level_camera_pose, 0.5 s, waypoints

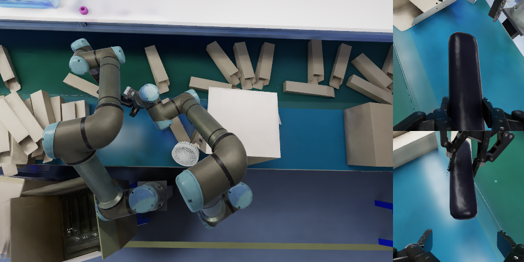R -293 1045 406, -41 89 19, 43 1 91, 87. L -425 1085 466, 29 83 -48, -43 -34 -84, 48. Camera 1194, 3 97 25, 100 -3 0
R427761352459589519543501591087 L394771366529583452457466416048

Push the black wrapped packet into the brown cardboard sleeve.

R426762352459589519543501590079 L394772368528583452456467417033
